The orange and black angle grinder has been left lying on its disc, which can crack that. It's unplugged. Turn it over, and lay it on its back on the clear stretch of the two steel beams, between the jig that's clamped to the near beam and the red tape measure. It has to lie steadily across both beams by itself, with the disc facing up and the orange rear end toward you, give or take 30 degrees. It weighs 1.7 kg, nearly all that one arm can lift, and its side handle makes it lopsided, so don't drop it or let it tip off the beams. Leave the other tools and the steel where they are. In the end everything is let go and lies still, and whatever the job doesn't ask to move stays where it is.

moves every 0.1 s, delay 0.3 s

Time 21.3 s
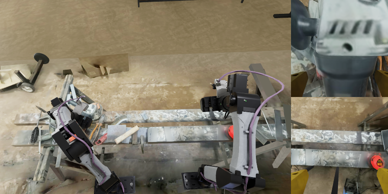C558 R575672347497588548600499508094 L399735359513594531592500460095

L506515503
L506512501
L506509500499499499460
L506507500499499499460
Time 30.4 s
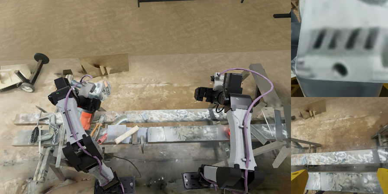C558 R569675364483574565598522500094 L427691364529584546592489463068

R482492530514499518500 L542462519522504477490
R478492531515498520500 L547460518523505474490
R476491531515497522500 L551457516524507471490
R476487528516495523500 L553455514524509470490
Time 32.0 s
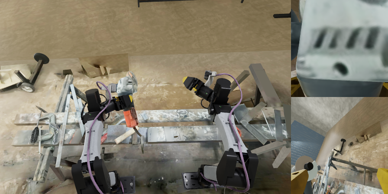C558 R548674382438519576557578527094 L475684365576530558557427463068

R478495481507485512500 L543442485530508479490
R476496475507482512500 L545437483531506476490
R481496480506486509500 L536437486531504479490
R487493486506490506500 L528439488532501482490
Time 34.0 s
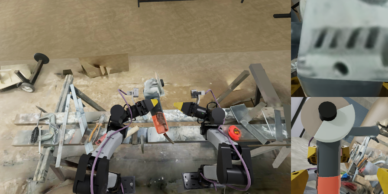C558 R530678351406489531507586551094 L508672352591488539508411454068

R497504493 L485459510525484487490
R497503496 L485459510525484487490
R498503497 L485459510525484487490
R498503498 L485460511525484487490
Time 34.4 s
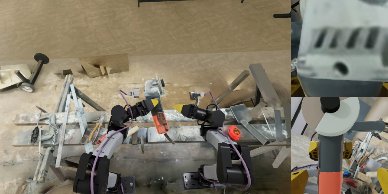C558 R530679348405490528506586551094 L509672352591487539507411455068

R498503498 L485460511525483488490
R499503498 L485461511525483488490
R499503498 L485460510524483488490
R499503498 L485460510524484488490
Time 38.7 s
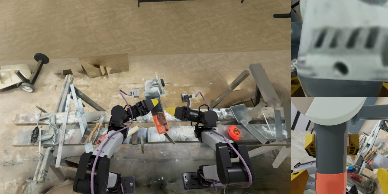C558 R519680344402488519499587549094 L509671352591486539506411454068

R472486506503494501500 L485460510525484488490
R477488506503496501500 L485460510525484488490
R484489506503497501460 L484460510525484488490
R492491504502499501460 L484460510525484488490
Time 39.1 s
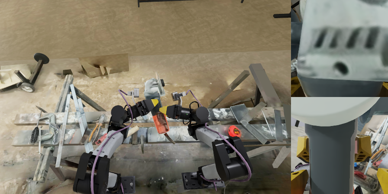C558 R509678345402487512494588548094 L509671352591486539506411454068

R499494505501500500460 L485459510525484488490
R500499505499501500460 L487457507526485488490
R500499505499501500460 L487457507526485488490
R500499505499501500460 L487457507526485488490
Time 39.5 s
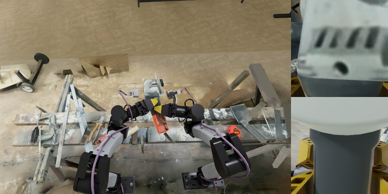C558 R505676345401485508491586550064 L508672353591487540507411456068

R501488504505502502490 L488467509522486490490
R502478503511503503490 L490477512518486491490
R502478503511503503490 L490477511518486492490
R503470501515504505490 L490485513514487493490
R504464500519505506490 L491492514511487494490
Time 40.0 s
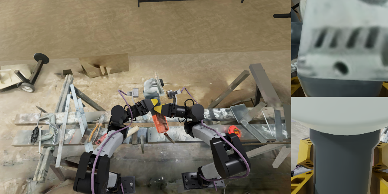C558 R505676345401485508491586550064 L508672353591487540507411456068

R504459499522505507490 L492497515509487495490
R504458499522505507490 L492497515509487495490
R505454498524506508490 L492501515507487495490
R505451497526506508490 L492504516506488496490
R506448496528507509490 L493507516505488496490
R506446496529507510490 L493510516503488497490
R507443495531507510490 L493513517502488497490
R507440494532508511490 L494516517501488498490
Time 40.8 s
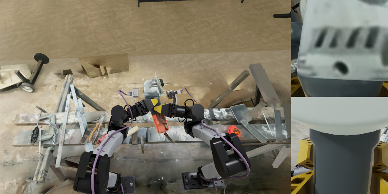C558 R505676345401485508491586550064 L508672353591487540507411456068

R507439494533508511490 L494517517500488498490
R507439494533508511490 L494517517500488498490
R507439494533508511490 L494517517500488498490
R507439494533508511490 L494517517500488498490
R507439494533508511490 L494517517500488498490
R507440494531507511490 L494517517499489498490
R507441493529507511490 L494518517497490499490
R507443492527506511490 L494520516494491500490
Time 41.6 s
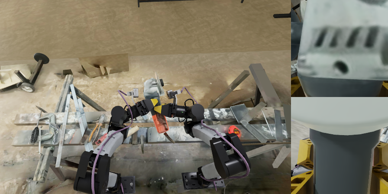C558 R505676345401485508491585552064 L508672353590485541506412454068

R507445491525506511490 L495523515492492501490
R508446491524505511490 L495525515491493502490
R508447491524505511490 L495525515491493502490
R507447491524505511490 L496525515491493502490
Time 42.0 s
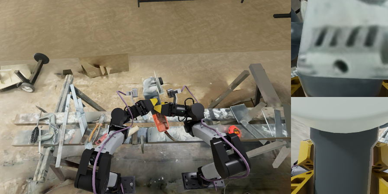C558 R504675346401485508492582557064 L508670353588480542505415448068

R508447491524505511490 L496525515491493502490
R508447491524505511490 L495525515491493502490
R507447491524505511490 L495525515491493502490
R507447491524505511490 L495525515491493502490
R507447491524505511490 L495525515491493502490
R508447491524505511490 L496525515490493502490
R508447491524505511490 L496525514491493502490
R508447490524505511490 L496524514491494502490
R508447490524505511490 L496524513491494503490
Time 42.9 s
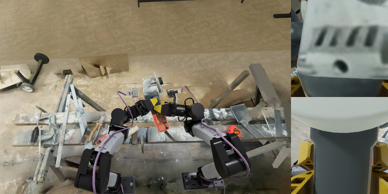C558 R504675346401485508492582557063 L508670354588479542505415448068

R507447490524505511490 L496524513491494503490
R507447489525505511490 L496524513491495503490
R508447490525505511490 L496524513491495503490
R508447489525505511490 L496524513491495503490
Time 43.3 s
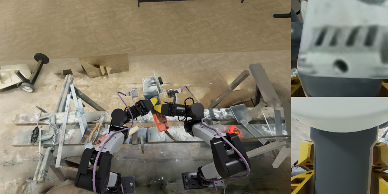C558 R504675346401485508492582556063 L508670354588479543505415448068

R507447489525505511490 L497524512491495503490
R507447489525505511490 L499525511487497503490
R508447489525505511490 L501525509484500503490
R508446489525505511490 L502526507481503503490
R508446489526505511490 L504526506478505503490
R508445488528505511490 L503525504480505503528
R508444487530505511490 L502523502482505503528
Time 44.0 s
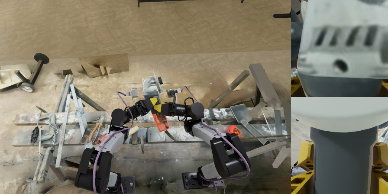C558 R504675346401485508492584554063 L508671354587479544505414450068

R507443486531505511490 L489523496484505502524
R507444484532504510490 L476521490486505501500
R507445482532503510490 L464521484487504500500
R506445480532502509490 L462514477489505499500
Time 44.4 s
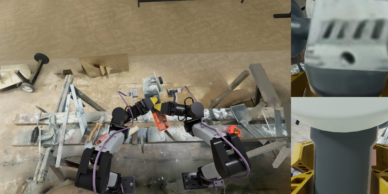C558 R505675348402485511493586551063 L508673355588483545505410456094

R506444479534501509490 L464511474490506498500
R506444478534501509490 L465509475492505498500
R506444477534500509490 L464509477492503499500
R506444477534500509490 L465509479492501500500
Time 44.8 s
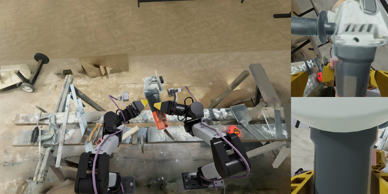C558 R505675349402485514494587549063 L495678354585485550507408461094

R506444477534500509490 L469507492493498504500
R506444478534500509490 L472506505494495507500
R506444477535500509490 L482508509492497506500
R506446477534500508490 L483508516492495510500
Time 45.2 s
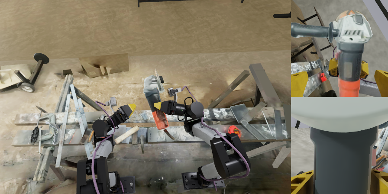C558 R505675349402485514494587549063 L481679350581484556510409461094

R506449476533501508490 L483508520491493513500
R506451476533501508490 L481507520491492517500
R506451477533501508490 L482510518490491519500
R506453478532501508490 L485517509488493520500
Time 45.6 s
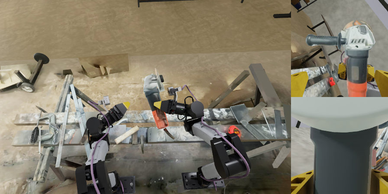C558 R505674350402484514493586550063 L474678354576490564522411460094

R506454478532501508490 L489521500486495521500
R506453478532501508490 L492521489485498521500
R506454478532501508490 L495518481485501522500
R506453478532501508490 L498517471484504521500
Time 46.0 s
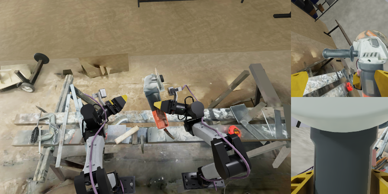C558 R505673349402484514493586551063 L468676362569505573546419463094

R506454478532501508490 L501516466484506519500
R506454478532501508490 L503516466485506513500
R506454478532501508490 L504514466486506508500
R506454478532501508490 L505511468487506504500
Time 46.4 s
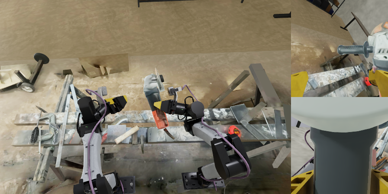C558 R505673349402484514493586551063 L465677360561529574569435469094

R506453478532501508490 L506506471488505502500
R506454478532501508490 L506501473490505501500
R506456480531501508490 L507499474491505500500
R506461481529501507490 L507498474491505500500
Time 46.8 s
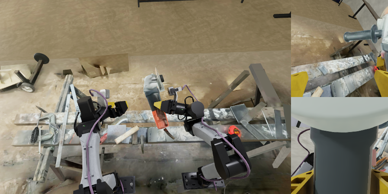C558 R505673349402484514493586551063 L464680355559541570576442470094

R505465483526501506490 L507497474491504499500
R505468484524501506490 L508497477492504497500
R505470484524500506490 L508497480492503495500
R505471485523500506490 L508497482493502494500
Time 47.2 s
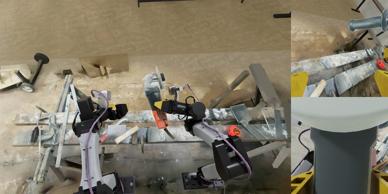C558 R505669348403481513492582557063 L464681352558547567579447469094

R505471485523500506490 L508496484493502493500
R504471485523500506490 L508495485494501493500
R504472486522500506490 L508495485494501493500
R504472486522500506490 L508494485494501493500
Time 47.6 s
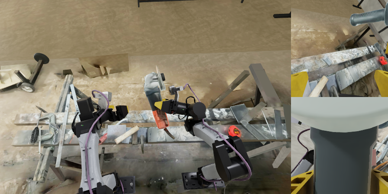C558 R505669348403481513491581558063 L464681351557550565580449469094

R504472486522500506490 L508495485493502492500
R504472486522500506490 L508495486493502492500
R504473486521500505490 L508495486493502492500
R504473486521500505490 L508495486493502492500
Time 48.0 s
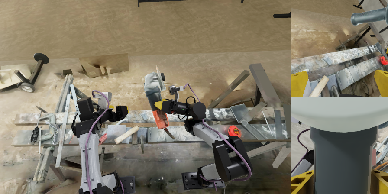C558 R505668347403480512491581559063 L464681350556550566581449469094

R504474486521500505490 L508496486493502492500
R504476486520500505490 L508496486493502492500
R504476486520500505490 L508496487493502492500
R504477486520500505490 L508496487493501492500
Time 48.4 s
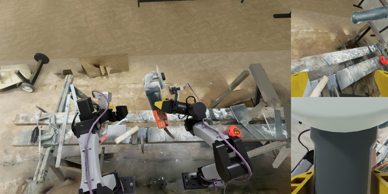C558 R505667347403480512491580559063 L464681350557550565581450469094

R504477486520500505490 L508495487493501492500
R504477486519500505490 L508495487493501492500
R504477486519500505490 L508495487493501491500
R504477486519500505490 L508495487493501491500
R504477486519500505490 L508495487493502491500
R504477486519500505490 L509495487493502491500
R504477486519500505490 L509495487493502491500
R504477486519500505490 L509495487493502491500
R504477486519500505490 L509495487493502491500
R504478486519500505490 L509495487493502491500
R504478486519500505490 L508496487494501492500
R504479486519500505490 L507498489495501493500
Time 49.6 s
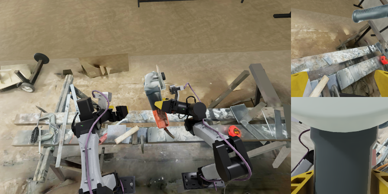C558 R505667347403480512491579560063 L464681350556551565581450469094

R504479486519500505490 L504499491496501495500
R504479486519500505490 L503500493497501497500
R504479486519500505490 L502500494497501497500
R510492492517503497490 L502500495498500498500
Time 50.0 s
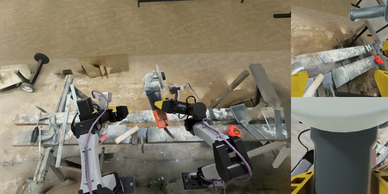C558 R505667347403479512491579561063 L466680348559550563578445470094

R515506498516506490490 L502499496
R513506497515505490490 L502499496
R515520499507505486490 L502499496
R514535500500503482490 L502499496
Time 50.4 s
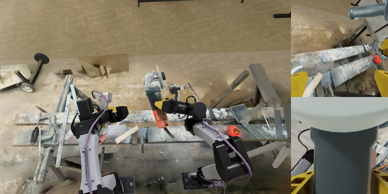C558 R506667347403480512492577563063 L466680348560550563577444471094

R510537498496501484490 L502499496
R510542494491500483490 L502500496
R509543489488499482490 L502500497
R508538484487499481490 L501501498
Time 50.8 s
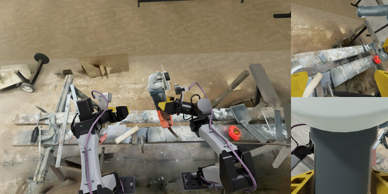C558 R511670349402491520507572569063 L466680348560550563577443471094

R507531479488498481490 L501502499
R502522477490497482490 L501501499
R498515474492495484490 L501501499
R494507476494494485490
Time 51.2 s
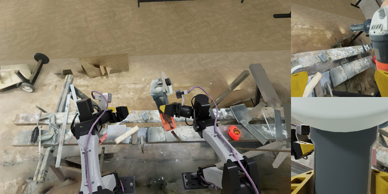C558 R515684351407516531531580551063 L466680347560550563577443471094

R490501478496492487490
R488496484498493489490
R488493491500495490490
R489494498501498491490
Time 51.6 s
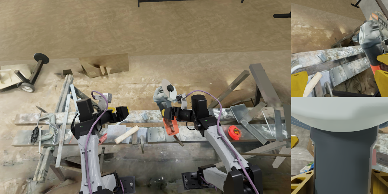C558 R521696349421549538561572533063 L466680347560550563577443471094

R489496504502500492490
R490502509502503492490
R490507514502505492490
R491514518502508492490
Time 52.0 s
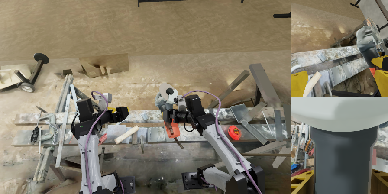C558 R523700347439568541579555526063 L466680347561550562577443471094

R493519522502511492490
R495525524504514493490
R496529526506516493490
R497535527509517495490
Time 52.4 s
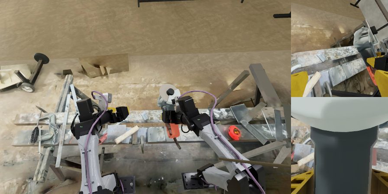C558 R526705349459577548591536519063 L466680347561550562577442471094

R499542526510518495490
R500541521508516497490
R502539515507514499490
R502533512507512502490
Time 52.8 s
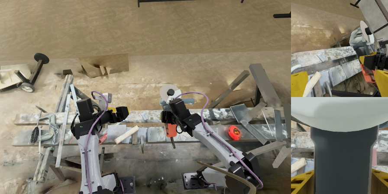C558 R527713354480579558598519508063 L466680347561550562577442471094

R501528512508510503490
R501525512507509503490
R500523511506508503490
R500521508505508503490
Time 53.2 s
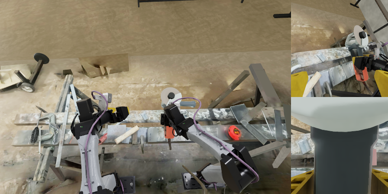C558 R528722354488579560599514501063 L466680347561550562577442471094

R501521506505507502490
R502522505504507502490
R503523504504507501490
R505524503503508501490
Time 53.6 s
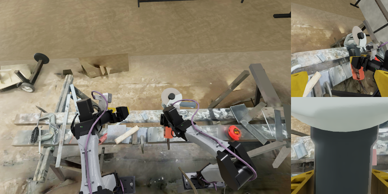C558 R528725356490577563599514499063 L466680347561550562577442471094

R505522503503507501490
R504518503502507502490
R504516503502506502490
R504514503503506502490
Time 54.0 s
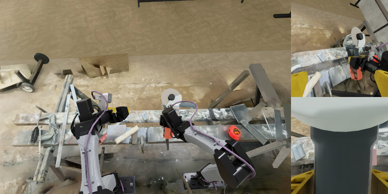C558 R528728356492576565599513498063 L466680347561550562577442471094

R504514503503506502490
R504515502502506502490
R504515502502506501490
R505516501502506501490
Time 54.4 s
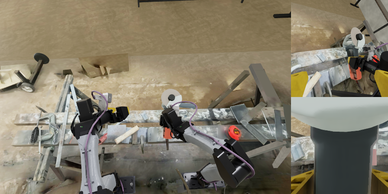C558 R528728357492575565599513497063 L466680347561550562577442471094

R505516501502506501490
R511529496498506498490
R517543492494507495490
R519548490492507493490
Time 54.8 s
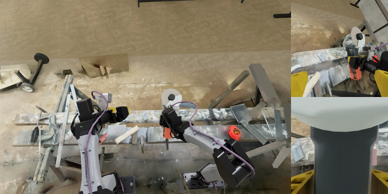C558 R528728357492575566599514497063 L466680347561550562577442471094

R522555486490507492490
R523553484491506492490
R523548486493506493490
R520543488495506495490
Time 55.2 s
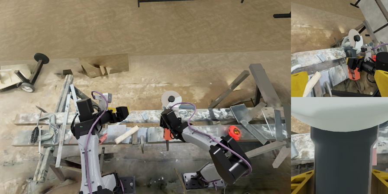C558 R529734356495578562599510496063 L466680347561550562577442471094

R518538490497506496490
R516534491498506497490
R516533487496505496490
R518534483494505496490
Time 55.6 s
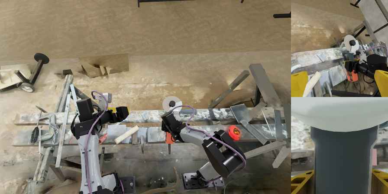C558 R532743354500582557600504495063 L466680347561550562577442471094

R519536479492505495490
R520538475490505494490
R521540473489505494490
R522542471488505493490
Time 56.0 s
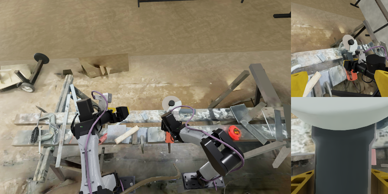C558 R532744355499581559600505494063 L466680347561550562577442471094

R522542471488505493490
R522542471488505493490
R522542471488505493490
R522542471488505493490
R522542471488505493490
R522542471488505493490
R522542471488505493490
R523542471488505493490
R523542471488505493490
R523543468487505493490
R523544465485505494490
R523545462484505494490
R524546460484505494490
R523545461484505494490
R524546461484505494490
R524546461484505493490
R524546461484505493490
R524546461484505493490
R525546461484505493490
R525546461484505494490
R525546461484505493490
R524544459483505494490
R523543457483505495490
R523543458483505495490
R524543458483505494490
R524543458482505494490
R524543458482505494490
R524543458482505494490
R524543458482504494490
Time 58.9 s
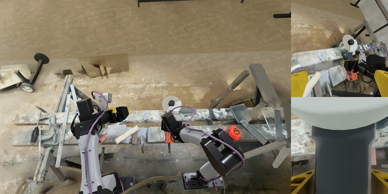C558 R532744355499580560600506494063 L466680347561550562577442471094

R524543458482504494490
R524543458483504493490
R523543458483504493490
R524543458483504493490
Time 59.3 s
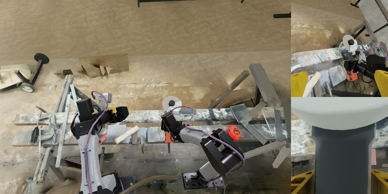C558 R532744355499580560600507493063 L466680347561550562577442471094

R524543458482504493490
R524543458482504493490
R524543458482504493490
R524543458482504493490
R524543458482504493490
R524543458482504493490
R524542458483503493490
R524541459482503493490
R523541459482503492490
R523541459481502491490
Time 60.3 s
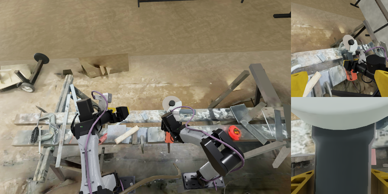C558 R532744355498580560599508493063 L466680347561550562577442471094

R522541457479500491490
R520542454477497491490
R520542454477497492490
R520542454477497491490
